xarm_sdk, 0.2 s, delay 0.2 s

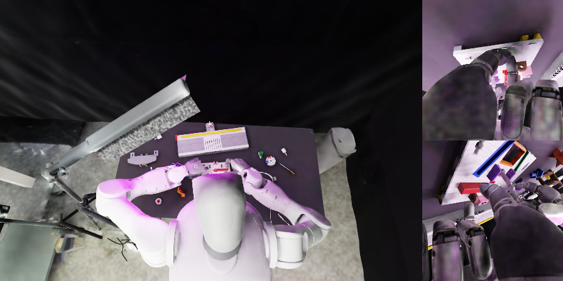R 384 -44 47, 5 49 -87, -100 10 -1, 26, tips -44 -78 198, -43 -112 198, -26 -79 97, -5 -80 91, 14 -85 82. L 374 88 28, 19 -20 -96, 65 -71 28, 0, tips -35 97 185, -37 104 187, -22 83 95, -3 85 90, 15 90 78. Camera 7 29 1301, 40 1 -91, 1 -100 -1
right.set_servo_cartesian([384.1, -44.0, 46.9, -179.5, 29.6, -95.3])
right.set_gripper_position(235)
right.move_thumb(-43.8, -77.8, 197.5)
right.move_index(-42.7, -112.2, 197.8)
right.move_middle(-25.5, -78.7, 97.0)
right.move_ring(-4.5, -80.4, 90.8)
right.move_little(14.0, -84.7, 81.8)
left.set_servo_cartesian([374.3, 88.3, 27.9, 164.0, 0.0, 42.7])
left.set_gripper_position(0)
left.move_thumb(-35.1, 97.5, 185.3)
left.move_index(-36.8, 104.0, 186.7)
left.move_middle(-22.2, 83.3, 95.4)
left.move_ring(-3.1, 85.0, 89.7)
left.move_little(15.4, 89.9, 78.1)

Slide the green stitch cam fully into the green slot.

right.set_servo_cartesian([370.2, -39.8, 67.9, -183.0, 33.1, -92.5])
right.set_gripper_position(253)
left.set_servo_cartesian([374.3, 88.3, 28.0, 163.9, 0.0, 42.7])
left.move_thumb(-35.2, 97.2, 185.5)
left.move_index(-36.7, 103.7, 186.6)
